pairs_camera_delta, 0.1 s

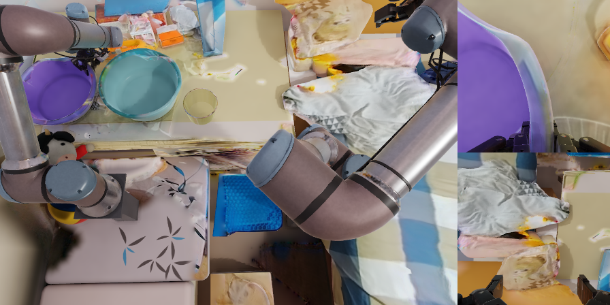R 446 -351 785, 0 -12 99, -100 1 0, 87. L -645 -378 1350, -23 52 82, 74 -46 49, 26. Camera 1217, 1 -36 -93

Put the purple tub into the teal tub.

R: grip=+1 | L: position x=+1 y=-21 z=-56 rotation rx=+0.0 ry=+0.1 rz=-0.1 grip=-26
